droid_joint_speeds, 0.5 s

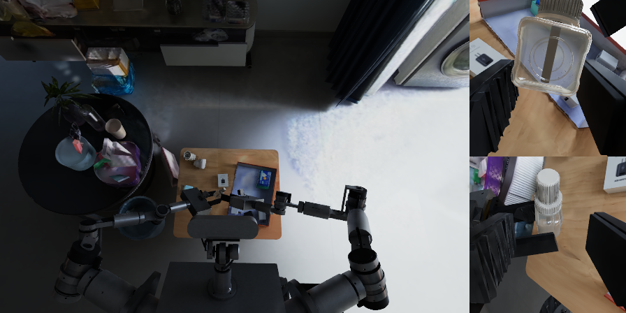R joints -12 54 22 -87 22 22 87, 354 -1 190, 32 74 -60, 20 -67 -72, 52. L joints 20 58 -18 -71 41 7 -103, 362 60 145, 34 -74 -58, -77 -57 29, 43. Camera 63 -20 1529, 35 -1 -94, 2 -100 1

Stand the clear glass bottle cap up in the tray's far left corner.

[-0.06, 0.02, 0.09, -0.01, -0.07, 0.01, -0.03, 0.31, 0.00, 0.00, 0.00, 0.00, 0.00, 0.00, 0.00, 1.00]
